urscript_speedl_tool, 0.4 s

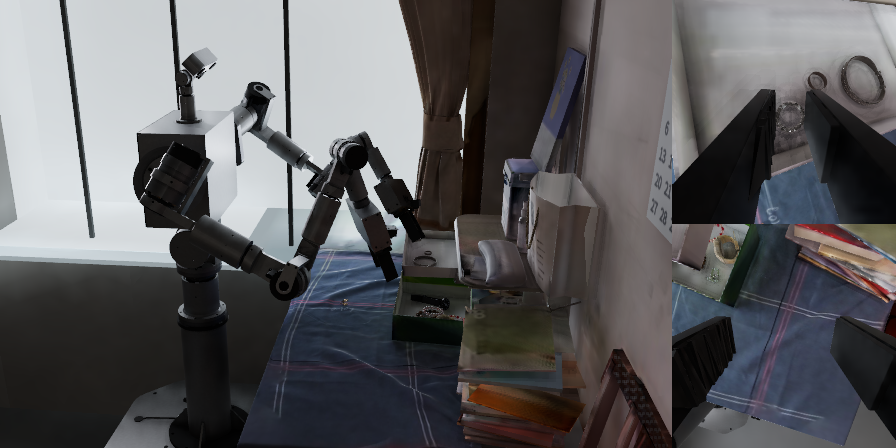R 111 644 1479, 34 94 8, 23 0 -97, 71. L 216 681 1775, 46 78 -43, -38 -27 -89, 20. Camera 921, 0 34 94, 100 0 0

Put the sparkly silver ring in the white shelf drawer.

speedl(in_tool([0.000, 0.000, 0.000, 0.00, 0.00, 0.00]), a=5) # right
rq_move(8) # right
speedl(in_tool([-0.004, 0.001, 0.000, 0.01, -0.01, 0.00]), a=5) # left
rq_move(255) # left
